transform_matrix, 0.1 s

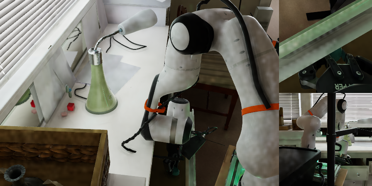R 303 -174 -212, -8 17 -98, 17 97 16, 40. Camera 106 516 766, 36 -70 -62, -89 -46 0
matrix: -0.982 0.172 -0.077 0.303 0.157 0.972 0.174 -0.174 0.104 0.159 -0.982 -0.212; gripper: 0.040

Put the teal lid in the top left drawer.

matrix: -0.980 0.187 -0.062 0.311 0.174 0.970 0.169 -0.179 0.092 0.155 -0.984 -0.214; gripper: 0.061
